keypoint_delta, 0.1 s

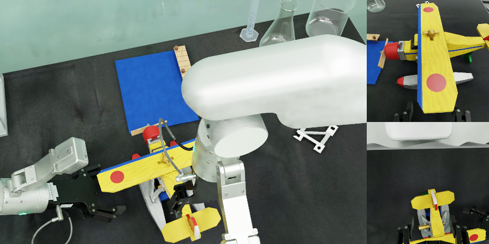R 26 659 258, -9 100 -3, -96 -10 -25, 63. L -132 779 330, 75 60 29, 35 2 -94, 65. Camera 821, 0 85 53, 100 0 0

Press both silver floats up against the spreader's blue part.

R517505515496503486484494502 L522523502504493510504495500
